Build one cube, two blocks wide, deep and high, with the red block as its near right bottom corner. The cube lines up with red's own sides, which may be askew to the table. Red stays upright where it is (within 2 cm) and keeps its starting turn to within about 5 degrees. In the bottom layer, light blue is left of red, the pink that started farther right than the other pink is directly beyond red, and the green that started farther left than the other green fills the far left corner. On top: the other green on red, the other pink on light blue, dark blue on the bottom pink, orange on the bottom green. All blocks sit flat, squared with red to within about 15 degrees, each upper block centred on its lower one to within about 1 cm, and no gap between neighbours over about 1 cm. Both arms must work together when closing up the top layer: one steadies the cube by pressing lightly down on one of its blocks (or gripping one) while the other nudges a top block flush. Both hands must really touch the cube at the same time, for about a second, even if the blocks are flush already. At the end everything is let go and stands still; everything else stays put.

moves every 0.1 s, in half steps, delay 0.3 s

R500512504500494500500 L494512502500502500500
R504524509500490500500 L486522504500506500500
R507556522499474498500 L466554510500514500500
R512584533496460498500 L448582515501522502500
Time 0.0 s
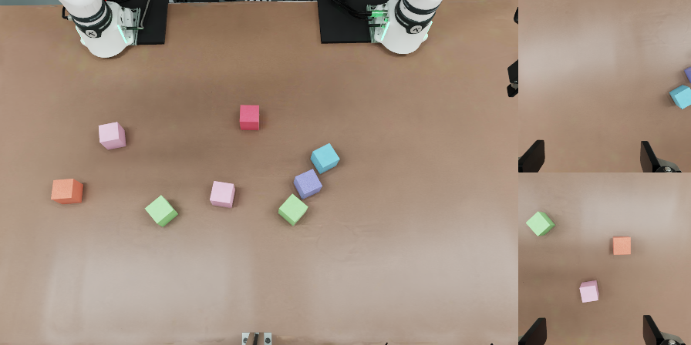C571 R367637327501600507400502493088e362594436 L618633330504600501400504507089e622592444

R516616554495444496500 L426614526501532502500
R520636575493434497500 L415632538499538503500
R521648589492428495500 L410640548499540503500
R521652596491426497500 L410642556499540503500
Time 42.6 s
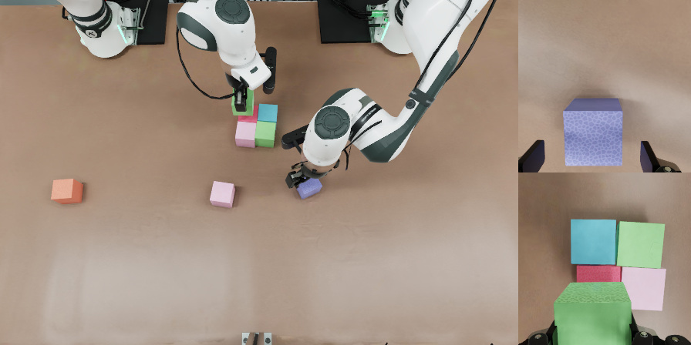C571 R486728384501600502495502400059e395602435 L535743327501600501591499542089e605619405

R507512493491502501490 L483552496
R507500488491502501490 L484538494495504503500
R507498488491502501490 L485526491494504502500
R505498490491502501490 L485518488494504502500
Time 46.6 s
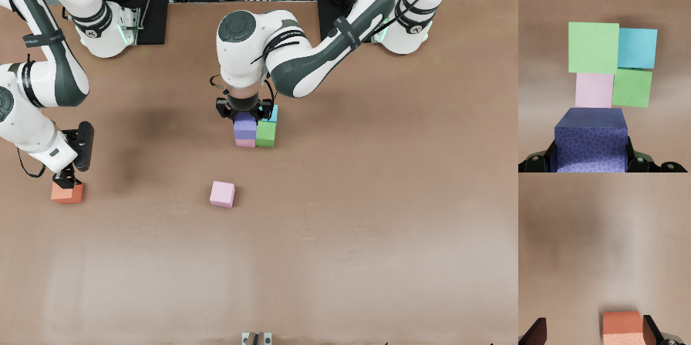C571 R368732330496600499505499400088e365597428 L489716361501600499600499496059e591614416

R474562471502496492500 L504498502
R499544484502498492500 L504498502
R512524492502498492500 L504498502
R514506496501498490500 L504498502
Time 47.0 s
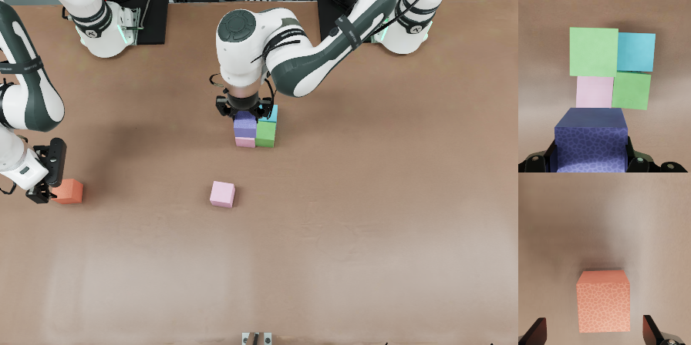C571 R351739323496600500507500400088e362602419 L489715362501600501600499495059e591614416

R514498496499498491500 L504498502
R515496497499500491500 L504500502
R514498500501500490500 L504502502
R513498501500500493500 L504502502
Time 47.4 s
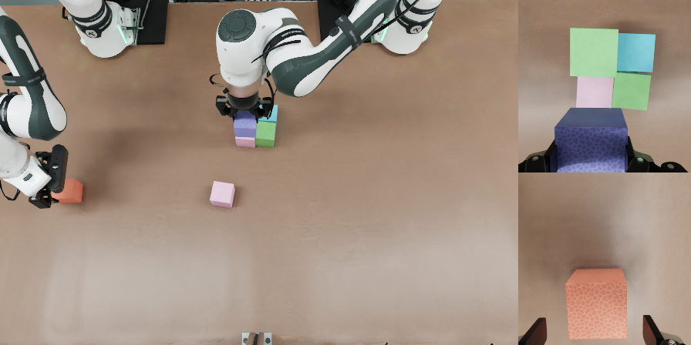C571 R350743321496600500507501400088e362605415 L489715362501600501600499496059e591614416

R507500503 L504504502
R502500503
hold
hold
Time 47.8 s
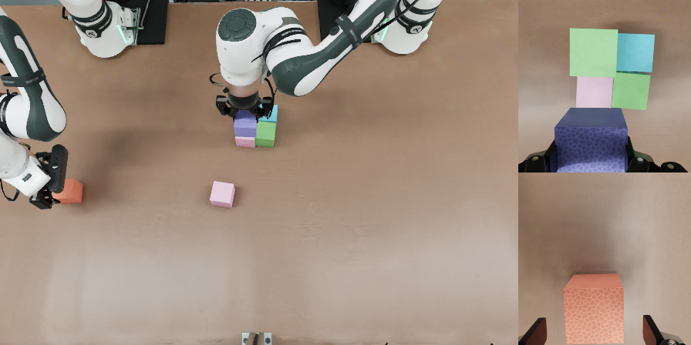C571 R352743321499600500508500400088e362605415 L489715362501600501600499496059e591614416

hold
L500500496
hold
hold
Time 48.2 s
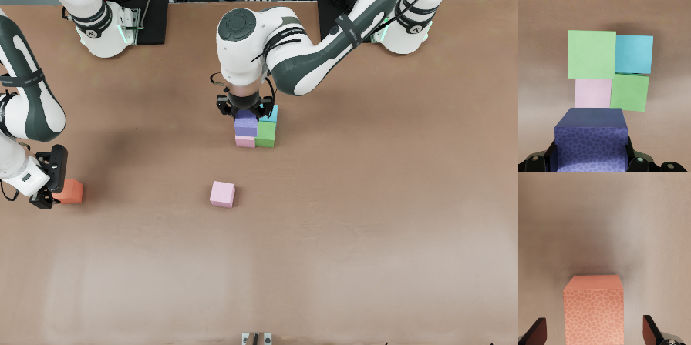C571 R352743321499600500508500400088e361605415 L489715362501600501600499495059e592614416

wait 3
R500506500 L487506501499504503490
R500514496 L477512505499508503490
R501526494 L477538508500510500490
R501538494500498500500 L472562508500512500490
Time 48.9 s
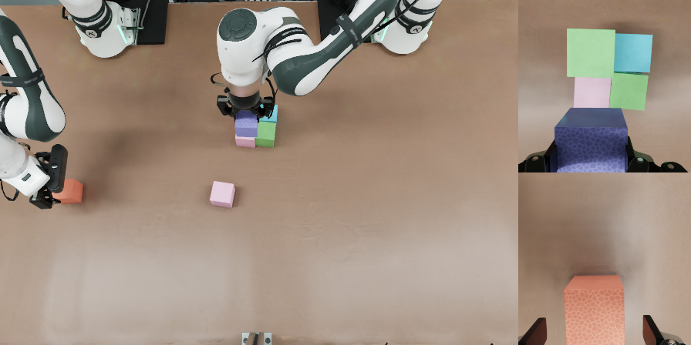C571 R352743321500600500508500400088e361605415 L490715362501600500600499496059e592614416

R500548493 L474584505500508500490
R499552491 L477598498500506500490
R496548491 L484592501
R495544492 L488580508
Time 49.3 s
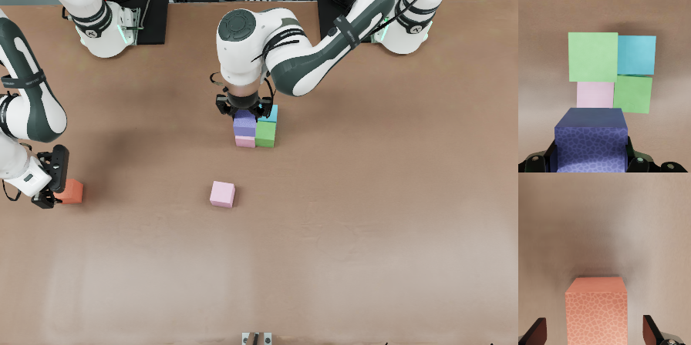C571 R352745322500600501508501400088e361605414 L488718363500600501600500493059e591614416

R494530490 L490558518496504498490
R495520489 L493540526494504499490
R497512488 L493526526493502497490
R499508487 L493520523493502497490
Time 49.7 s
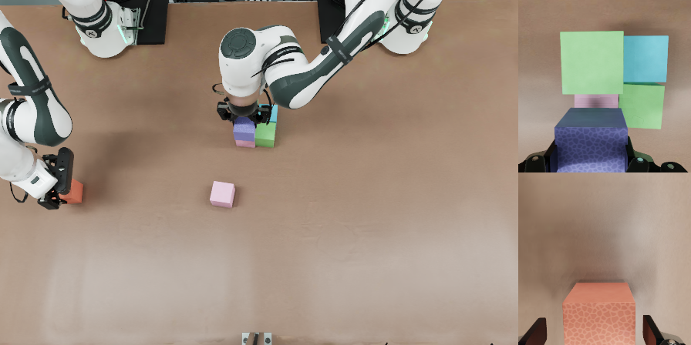C571 R352751323500600502508502400088e361608411 L488730365500600503600501491059e589618413

R500508488496500500460 L494512513493500497490
R499508491497500499460 L496506505492500498490
R498508494499500498460 L497502499492500498490
R498506497500500500460 L498500497492502498490
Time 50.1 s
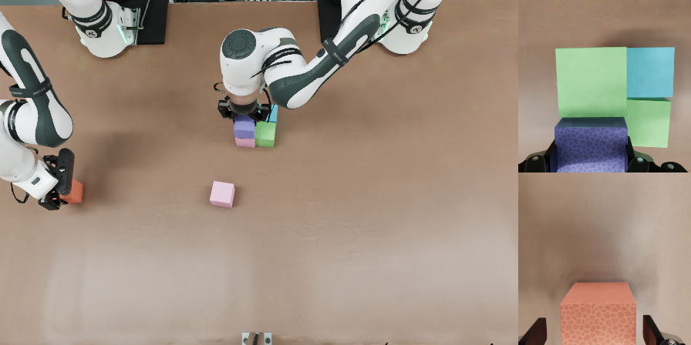C571 R352752322500600501508501400087e361608411 L487734370500600504600501491059e589618413

R498504497500500500460 L498500497493502497490
R498504497500500500460 L498500497493502497490
R498492497500500500460 L497500499493500497490
R498480497
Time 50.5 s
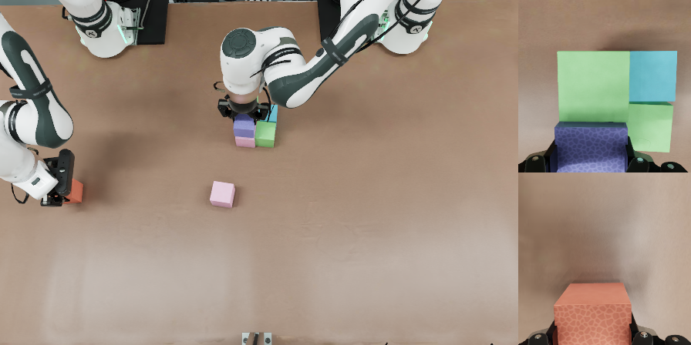C571 R352752321500600500508500400059e361608410 L487734370499600503600501491059e589618413

R504446500 L498504501499500498530
R509412503 L500508500500500500530
R550394523 L502506499500500500530
R587382544503502501490 L501506497500500500521
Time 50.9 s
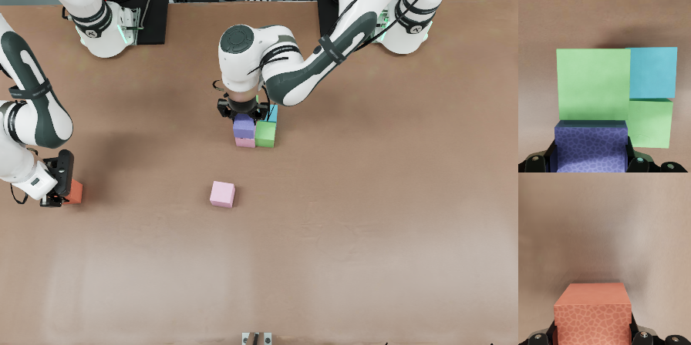C571 R351752321500600500508500400059e361608411 L487734370500600500600500490059e588618413

R625396562 L501492497500500500508
R648416579502504503490 L500480496
R651436591503504505490 L504446495500498500500
R643448594504504507490 L510414494502496499500
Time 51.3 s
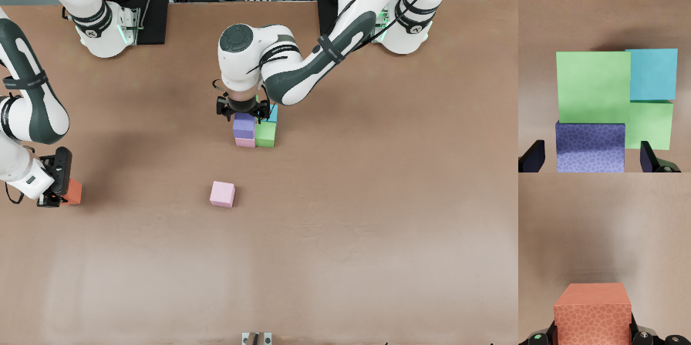C571 R358742319502600499508499400059e362605415 L487734370501600500600499490088e588618414

R634450590504504509490 L554408480504478500500
R629448586504506509490 L594412468504460500500
R627446583501506509490 L634440457507444500500
R626446581501506509490 L661468454507436500500
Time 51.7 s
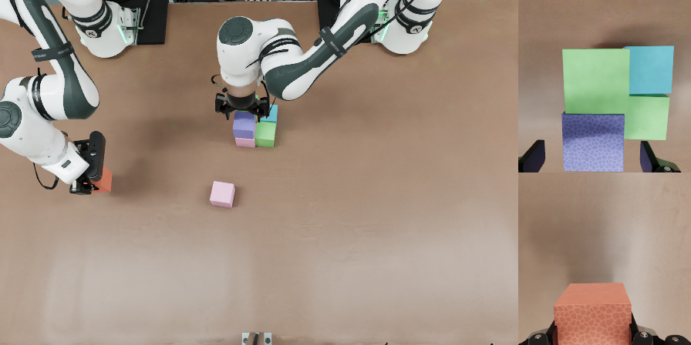C571 R384735327504600499507499400059e368600423 L487728369500600498600499491088e590615416

R622446579501504509490 L670484458507432500500
R621446577499504510490 L667490457505430504500
R620446573499504510490 L663490457503430505500
R621446567499506510490 L658488458503430505500
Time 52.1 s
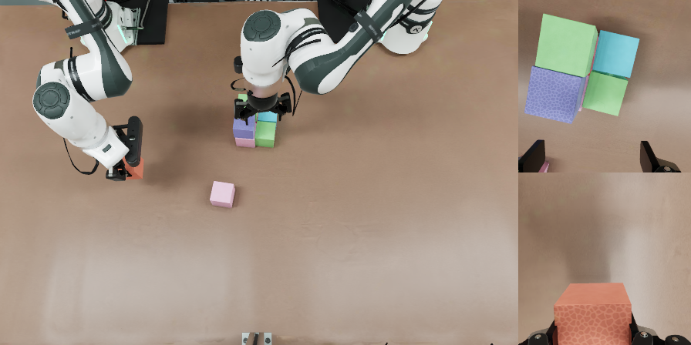C571 R408730335504600500505500400059e372598429 L504719361502600498598499517088e599607421

R622444564499506510490 L656484457503430505500
R623446559498506511490 L652484455502430506500
R623448554498504511490 L649482454500430504500
R623450552498504511490 L646484454500430504500
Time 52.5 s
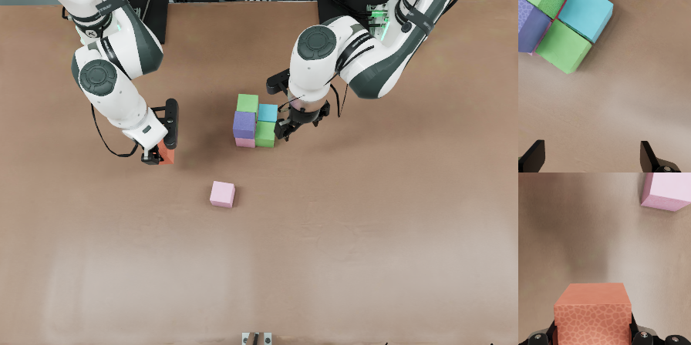C571 R431725345505600501504501400059e376597432 L529718352502600500586498551088e607600428

R626456548498506511490 L643484453502430506500
R630462543498506511490 L641484453500432507500
R632468539498506511490 L641484450500432507500
R635470537498506511490 L640484448500432507500
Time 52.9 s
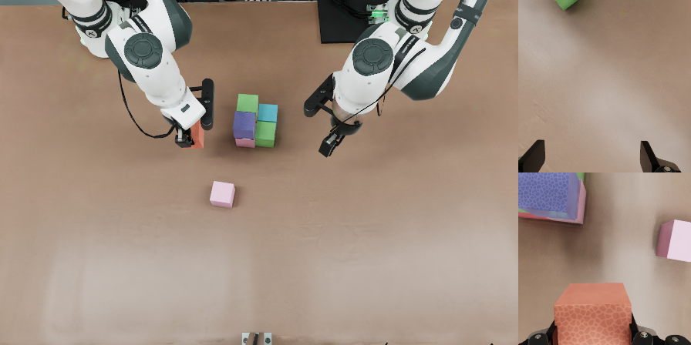C571 R453718355505600501502501400059e381597434 L554717344503600500563498578088e613596433

R636472534498506511490 L626486452501436509500
R638472533496506512490 L611488458501442509500
R623490526496506512490 L576490470501456509500
R608508521496506512490 L548492479501468509500
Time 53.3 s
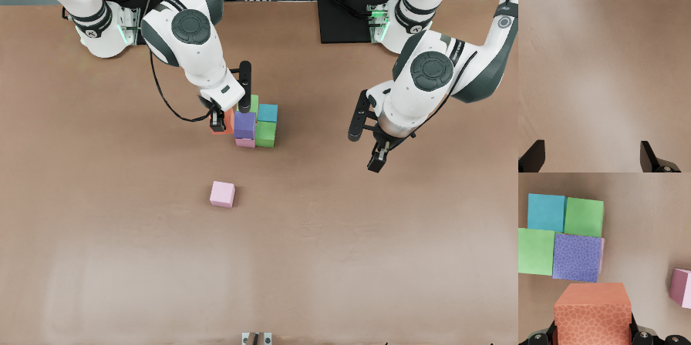C571 R475713363505600502501502400059e387600433 L578715336504600500532499595088e617595436

R568526506495506510490 L516492488501482509500
R534534495495506510490 L495492492500490507500
R506524487493504512490 L487492494500496507500
R492508484492504510490 L484492494502498506500
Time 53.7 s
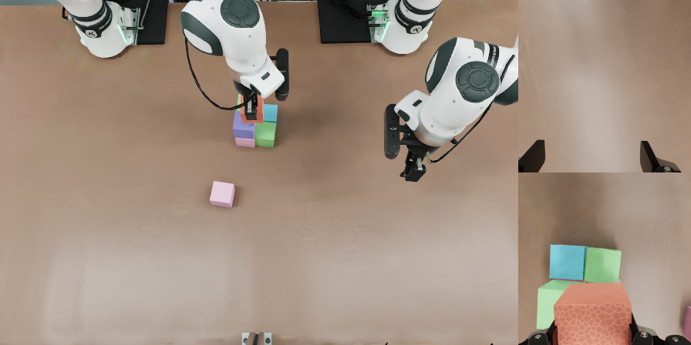C571 R495712370504600503500503400059e396606429 L593715331503600500510500599088e620594436

R490492485491504508490 L485492495502498506500
R489486486491504508490 L485492495502498506500
R487484487491504508490 L485492495502498506500
R486488490491504508490 L490494495
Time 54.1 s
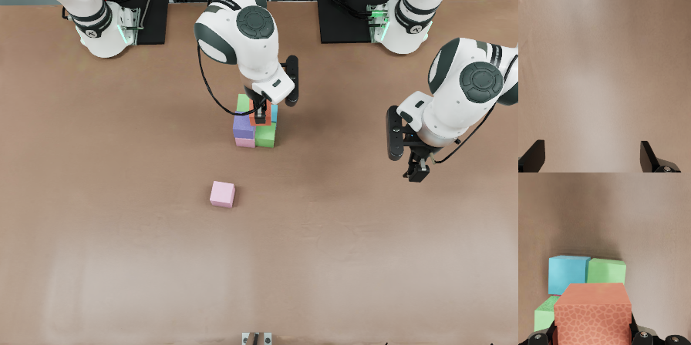C571 R499718371503600504499505400059e400610426 L594714331503600500508500600088e620594436

R487490494491502508490 L492496495
R490492499494500506490 L496498498
R492492503
R492494503
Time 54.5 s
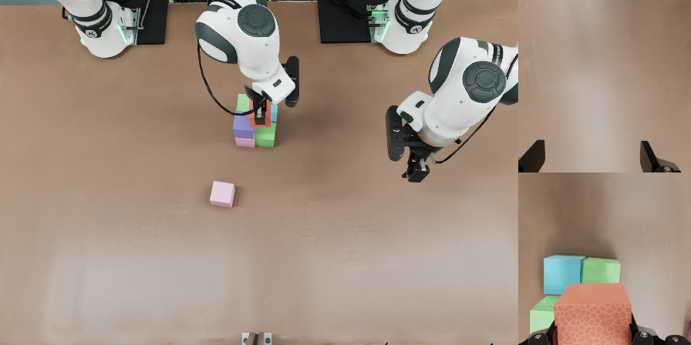C571 R499717369502600502498502400059e400610426 L593714330501600500506500600088e620594436

R492494498
R492496498
R494496499
R497498502 L499504498
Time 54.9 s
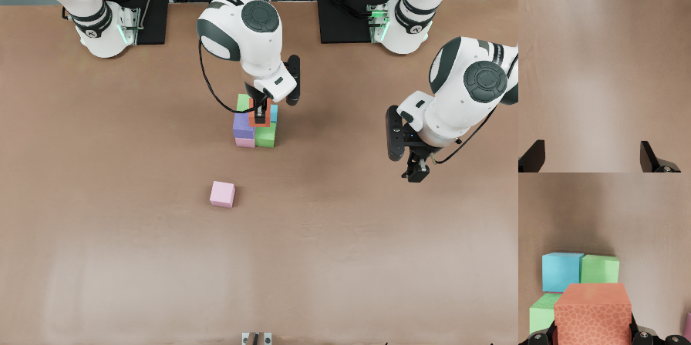C571 R499717369500600500498500400059e400610426 L592713330500600500506500600088e620594436

R498500504 L499504498
R498502504 L499504498
R497502502 L499504498
R497502502 L499504498
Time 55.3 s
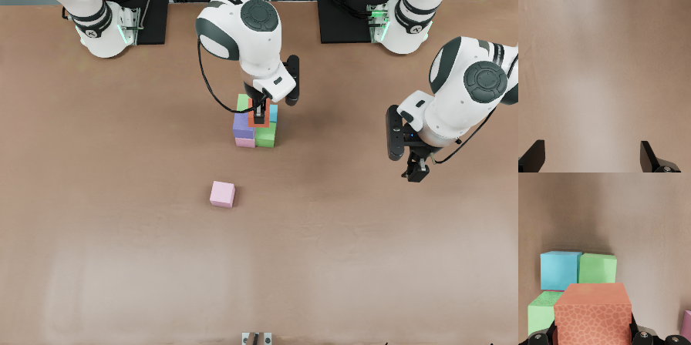C571 R498716368500600500498500400059e400610427 L592713331500600501507499600088e620594436

R497502502 L501504497
hold
hold
hold
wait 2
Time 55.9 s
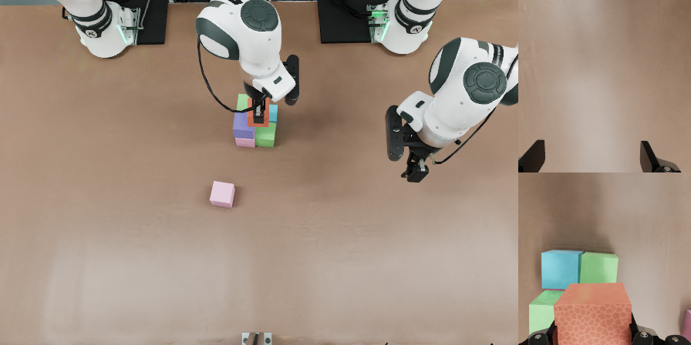C571 R498716369500600500498500400059e400609427 L592714331500600501507499600088e620595436

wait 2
R513502499500502500490
R524504497
R553508494500508500490
R582514490500512500490
R585540488500512500490
R574568486501510502490
R551592484502508503490
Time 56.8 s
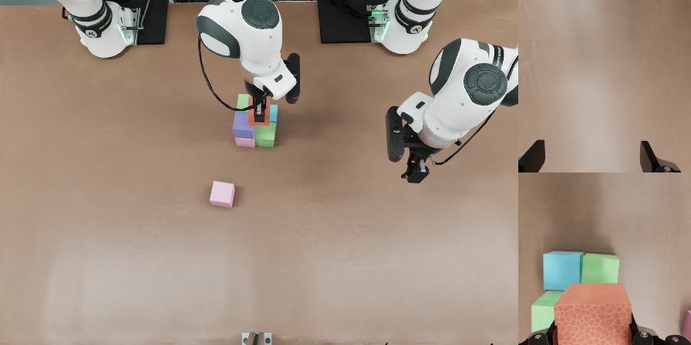C571 R499715370500600500497500400059e401610427 L592714330500600501507499600088e620595435

R534602483502506503490
R522592483
R513582487
R502558492
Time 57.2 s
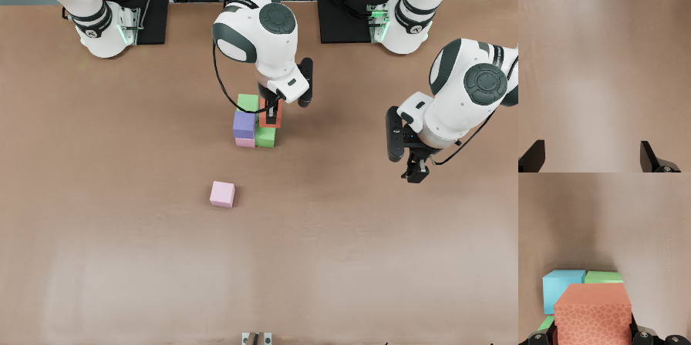C571 R506722370499600500494500400059e406615425 L592714330500600501507499600088e620595435

R491542497
R484530501
R481522503
R484514501
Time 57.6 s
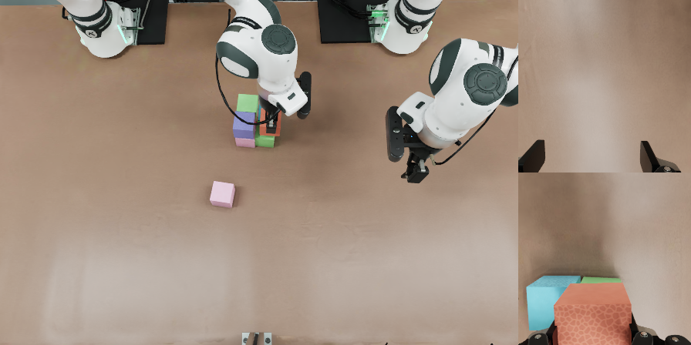C571 R506732369499600501494501400059e409620422 L592714330500600501507499600088e620595435

R488506500
R494500499
hold
hold
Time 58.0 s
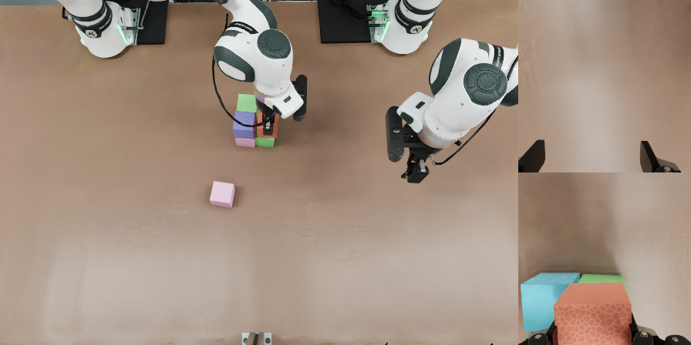C571 R504736370499600501494501400059e409620422 L592714330500600501507499600088e620595435

hold
hold
hold
R500504500501502497530
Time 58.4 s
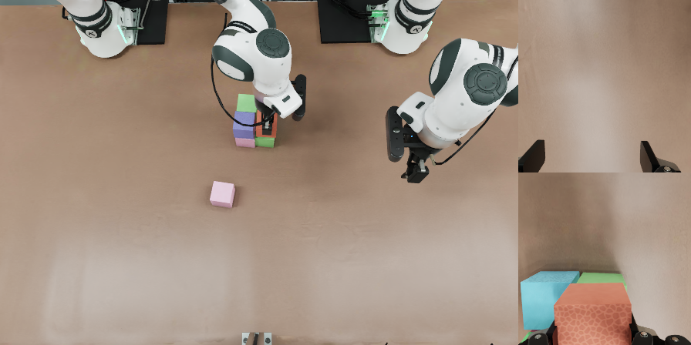C571 R504736370499600500493500400059e408619422 L592714330500600501507499600088e620595435

R501506502501500497530
R501504502502500499530
R500502504500500500522
R502488503500500500510
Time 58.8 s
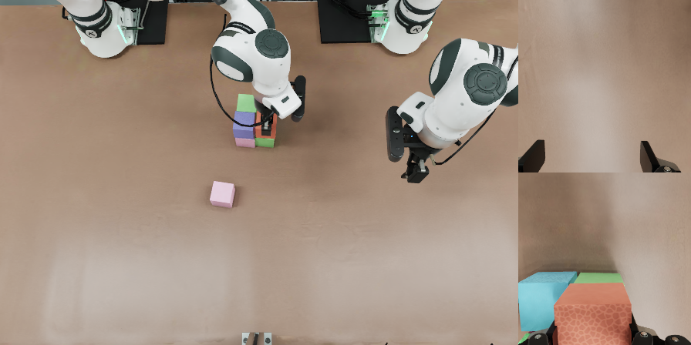C571 R503736369499600500492500400063e408619422 L592714330500600501507499600088e620595435

R502474503
R502440503
R499410503
R478400484
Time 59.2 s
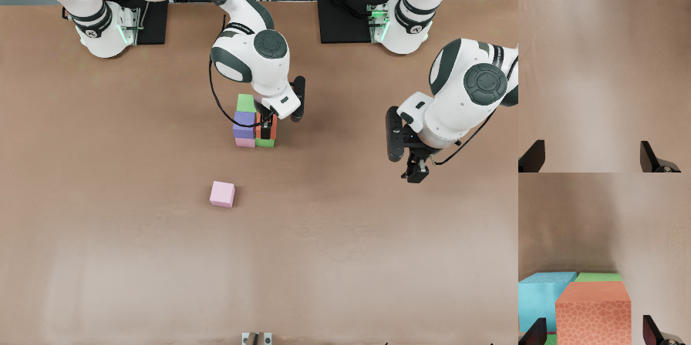C571 R503736369500600499492499400088e408618422 L592714330500600501507499600088e620595435

R458400460
R434448426506502501500
R416496402508502502500
R405536390510504501500
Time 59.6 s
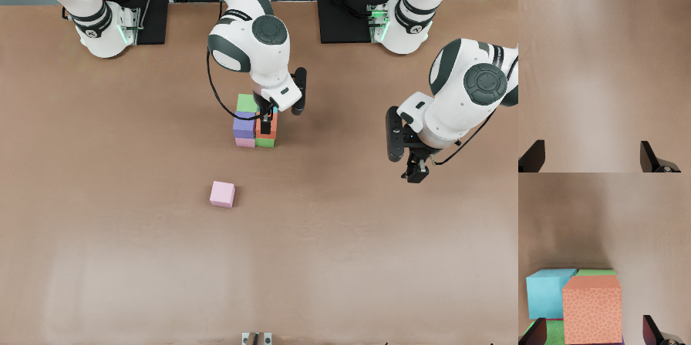C571 R503725368500600497491497400088e405615423 L592714330500600501507499600088e620595435

R403558386510504501500
R412566385509502499500
R423568383508502495500
R428570384508502495500
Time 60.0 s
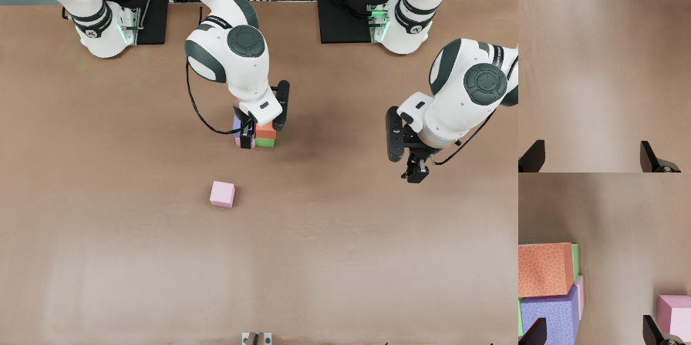C571 R488721352498600496488496401088e399612421 L592714330500600501507499600088e620595435

R432568382507502493500
R449576395507502493500
R464582407507502493500
R492580436507500493500
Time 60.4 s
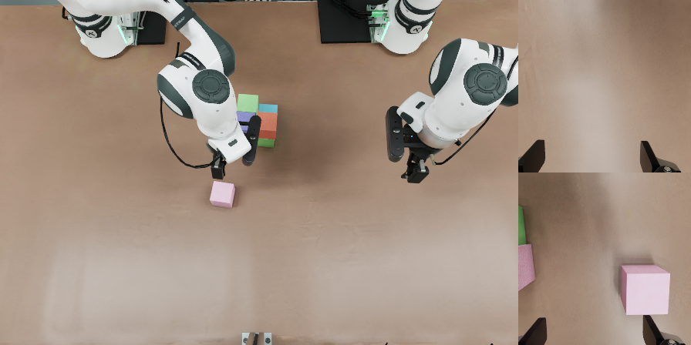C571 R471729334497600497485497401088e395615414 L592714330500600501507499600088e620595435

R513572461506498494500
R526550478506496494500
R530530488506496494500
R528516489504496495500
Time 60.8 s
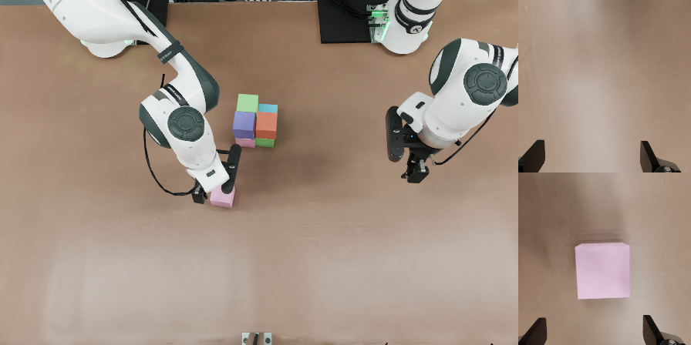C571 R461738322497600498483497401088e393620408 L592714330500600501507499600088e620595435

R527508490504496495500
R526510493504496495500
R525512494504496495500
R523512495504498495500
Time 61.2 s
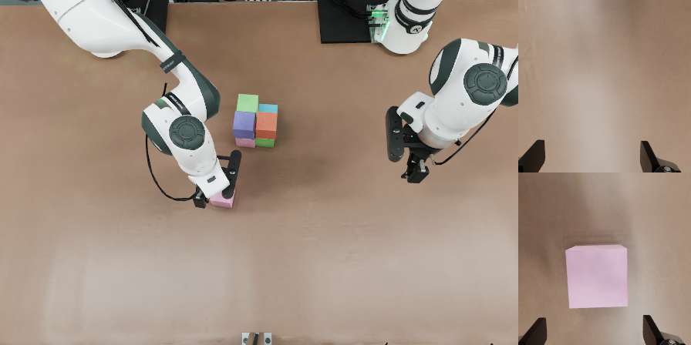C571 R461742321498600498483498401088e394623405 L592714330500600501507499600088e620595435

R516510492
R509504492
R503500493
R499496498
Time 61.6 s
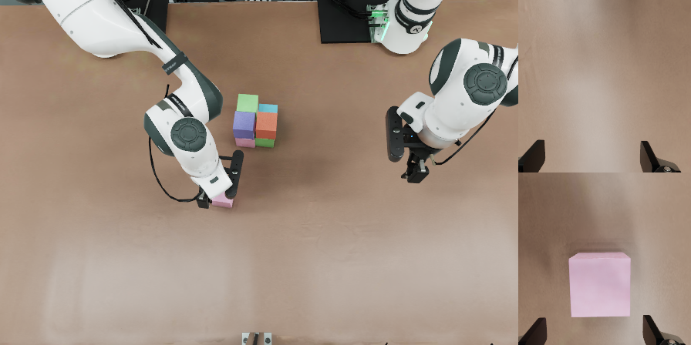C571 R463743321499600499485499401088e395625405 L592714330500600501507499600088e620595435

R497494502
R496494505
R494496506
R496496505
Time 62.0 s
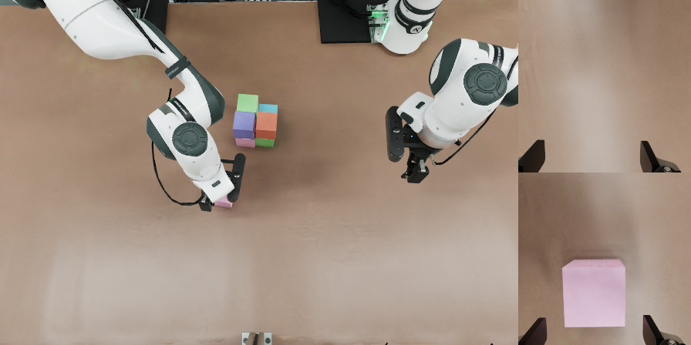C571 R465744319500600500485500401088e396627404 L592714330500600501507499600088e620595435

R496496505
R496496505
R496496505
R496496505
R491502501
R487508499
R486520497
R487532499
R491542501
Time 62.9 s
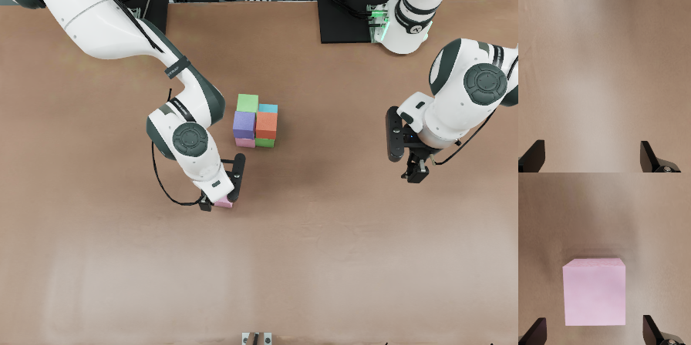C571 R464744320500600500484500401088e396627404 L592714330500600501507499600088e620595435

R497550499
R505550497
R509548496
R510536494
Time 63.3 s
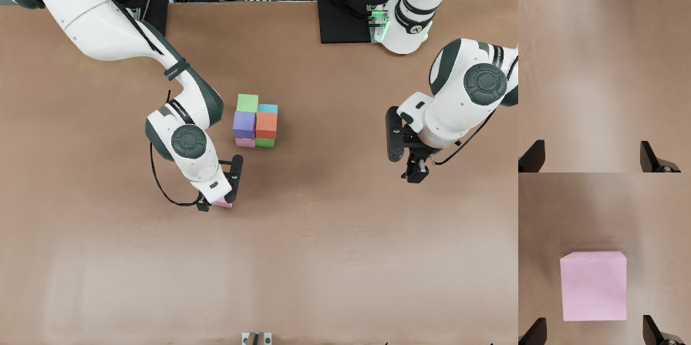C571 R462746320499600501484501401088e396627404 L592714330500600501507499600088e620595435

R510526494
R509516492
R508512490
R508512490
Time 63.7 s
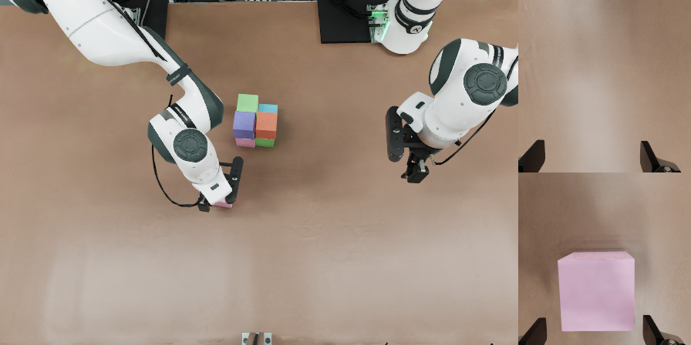C571 R462751321499600502484502401088e396629403 L592714330500600501507499600088e620595435

R508512490
R505512492
R504512495
R501508497500500500460
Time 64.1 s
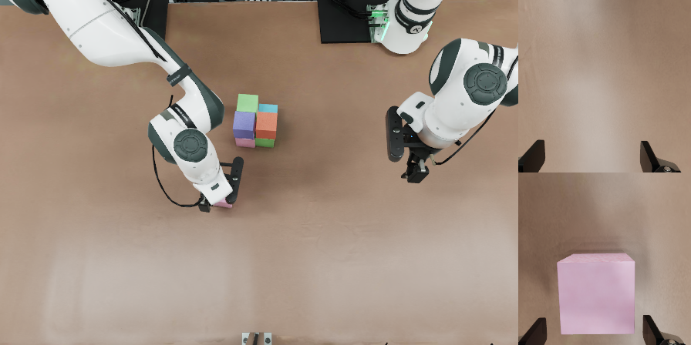C571 R463751321499600501484501401088e396629403 L592714330500600501507499600088e620595435

R499504498500500500460
R499500498498500501460
R500496496498500501460
R499496498498500501460
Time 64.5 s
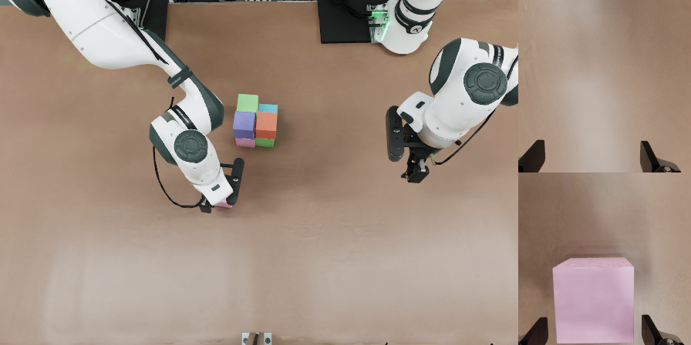C571 R463753320500600501484501401078e396630402 L592714330500600501507499600088e620595435

R499498498499500503460
R499486498499500503460
R499474498
R499438498
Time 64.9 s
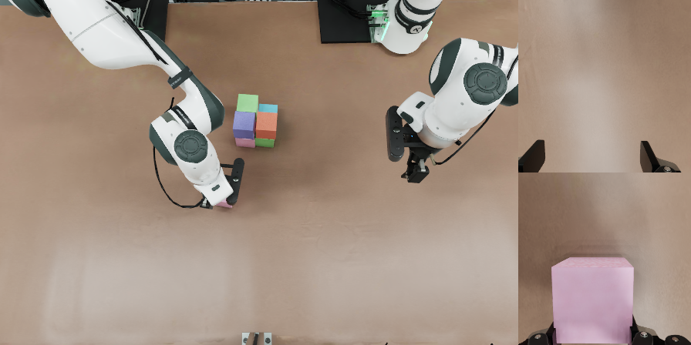C571 R463753320500600500484500401059e396630402 L592714330500600501507499600088e620595435

R497404502
R494362506
R493332512
R499320529503506501490
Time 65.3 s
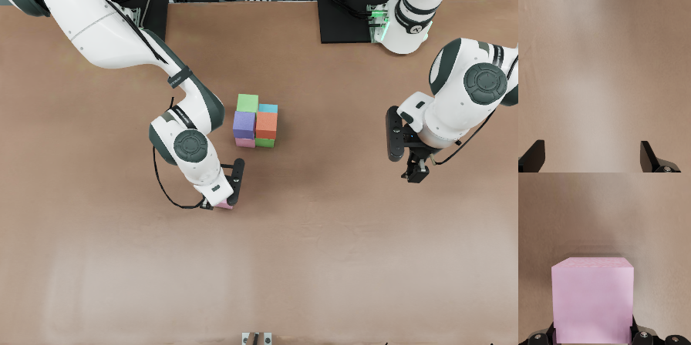C571 R464750319501600499484499401059e396629403 L592714330500600501507499600088e620595435

R508320545504514500490
R532362584506536498490
R554404617506554498490
R573454648508566497490
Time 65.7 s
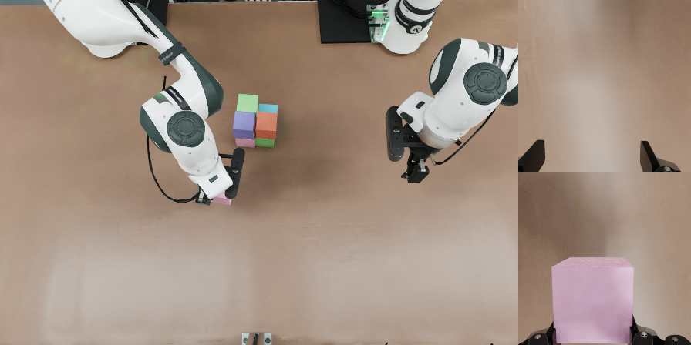C571 R465729318499600497484497401059e394621408 L592714330500600501507499600088e620595435

R581488667509572499490
R577502672509576499490
R574502667506578498490
R571498659504580495490
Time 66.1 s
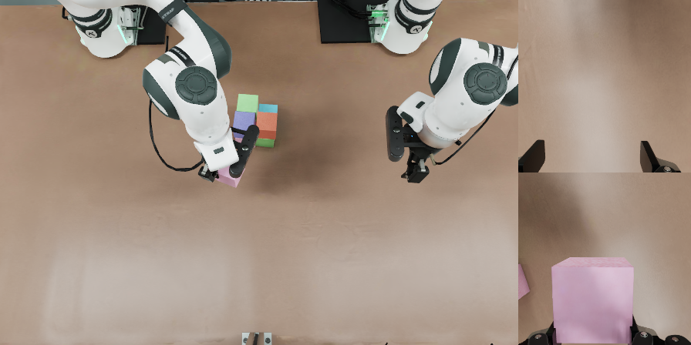C571 R474714330499600497460497409059e394614416 L592714330500600501507499600088e620595435

R569496653504580495490
R567494652504580495490
R567494649502580496490
R569494648502580496490
